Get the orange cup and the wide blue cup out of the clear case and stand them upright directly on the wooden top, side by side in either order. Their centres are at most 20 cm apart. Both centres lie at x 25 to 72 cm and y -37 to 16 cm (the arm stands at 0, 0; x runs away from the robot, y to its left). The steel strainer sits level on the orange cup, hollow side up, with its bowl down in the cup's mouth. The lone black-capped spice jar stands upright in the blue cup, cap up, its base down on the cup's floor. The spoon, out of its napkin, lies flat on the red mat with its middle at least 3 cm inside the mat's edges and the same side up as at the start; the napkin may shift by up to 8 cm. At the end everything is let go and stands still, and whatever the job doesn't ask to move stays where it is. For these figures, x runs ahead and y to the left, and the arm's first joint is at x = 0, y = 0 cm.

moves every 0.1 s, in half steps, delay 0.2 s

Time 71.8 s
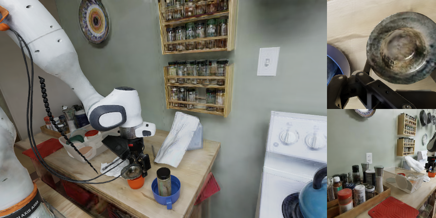C521 R467625392500600500432500574083e398474355

R503510503
R503506505
R503502505
R503498505
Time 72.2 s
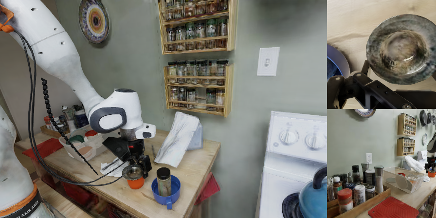C521 R468627392500600500433500574087e400474356

R503496503
R503496503
R502496501
hold
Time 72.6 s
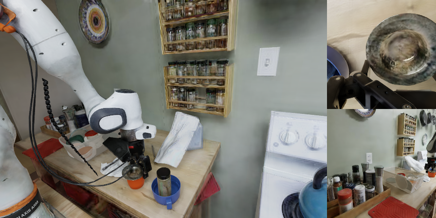C521 R468627393500600501434499575087e400474356

hold
hold
hold
R499500498500498500460
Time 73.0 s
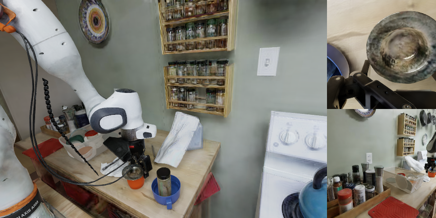C521 R468627393500600501433499574087e400474356

R499500498500500500460
R499500498500500500460
R499500498500500500460
R499500498498500499460
